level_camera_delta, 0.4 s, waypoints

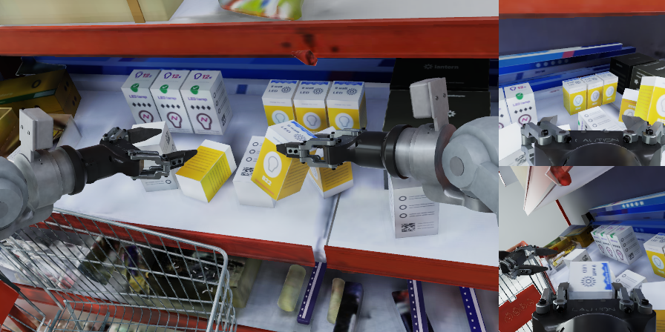R -44 536 607, -79 27 55, 61 44 66, 54. L -222 526 643, 66 40 63, 70 -2 -72, 94. Camera 705, -14 68 72, 98 20 0

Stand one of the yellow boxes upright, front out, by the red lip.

R491531487518474469495 L450518519474457512499
